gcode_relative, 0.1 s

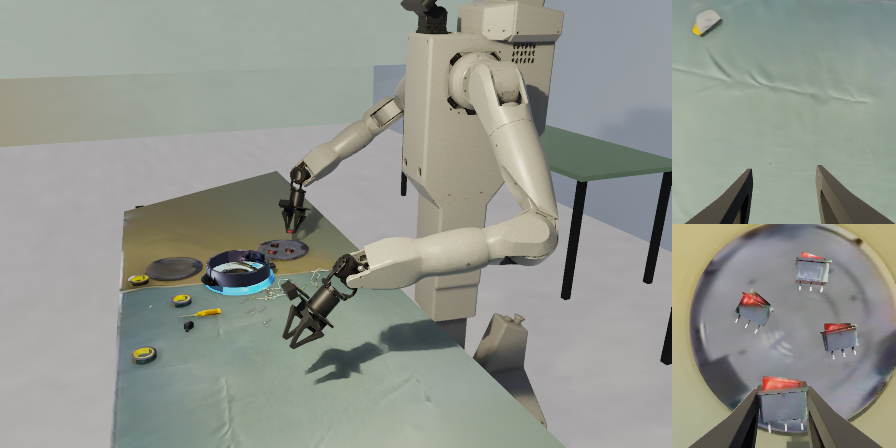R 430 -497 76, 26 31 -91, 79 -62 1, 30. L 599 459 165, 71 13 -69, 17 -99 -1, 41. Base. Camera 795 1673 898, -23 -91 -34, -97 24 0

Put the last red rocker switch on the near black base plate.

T1 G91 G1 X-0.9 Y0.9 Z-14.8 A0.1 B0.1 C0.1 S15.6
T2 G91 G1 X0.0 Y0.0 Z0.0 A0.0 B0.0 C0.0 S41.7
